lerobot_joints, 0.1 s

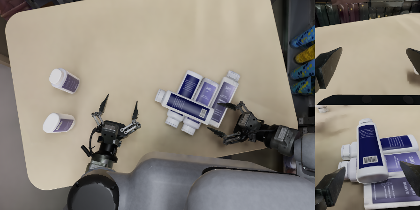R joints -104 67 46 140 -3 -22 -71, 201 -59 93, 23 80 -55, 95 -30 -3, 81. L joints 148 -71 -37 -139 -10 -25 -4, 221 228 119, 96 -12 -27, -12 -99 0, 88. Camera 146 117 1045, 7 0 -100, 11 -99 0
{"right_j1.pos": -104.1, "right_j2.pos": 67.2, "right_j3.pos": 46.2, "right_j4.pos": 139.9, "right_j5.pos": -3.2, "right_j6.pos": -21.7, "right_j7.pos": -71.4, "right_grip.pos": 92, "left_j1.pos": 147.7, "left_j2.pos": -70.9, "left_j3.pos": -37.3, "left_j4.pos": -138.5, "left_j5.pos": -10.0, "left_j6.pos": -25.2, "left_j7.pos": -3.8, "left_grip.pos": 100}

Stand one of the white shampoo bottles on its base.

{"right_j1.pos": -102.4, "right_j2.pos": 67.7, "right_j3.pos": 37.7, "right_j4.pos": 138.7, "right_j5.pos": -8.1, "right_j6.pos": -20.5, "right_j7.pos": -66.0, "right_grip.pos": 90, "left_j1.pos": 147.7, "left_j2.pos": -70.9, "left_j3.pos": -37.3, "left_j4.pos": -138.5, "left_j5.pos": -10.0, "left_j6.pos": -25.2, "left_j7.pos": -3.8, "left_grip.pos": 100}
